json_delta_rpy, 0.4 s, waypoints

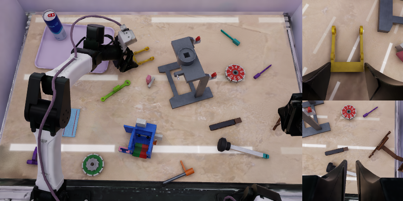R 229 -337 285, 82 5 -57, 6 -100 0, 16. L 531 90 29, 35 -80 -49, -90 -43 5, 57. Camera 1 -10 907, 37 3 -93, 2 -100 -2

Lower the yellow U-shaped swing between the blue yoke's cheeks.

{"right": {"position": {"x": 0.0, "y": -0.2, "z": 0.0}, "grip": 0.17}, "left": {"position": {"x": 1.5, "y": -0.8, "z": 29.4}, "rotation": {"roll": -0.5, "pitch": -2.9, "yaw": -0.5}, "grip": 0.18}}
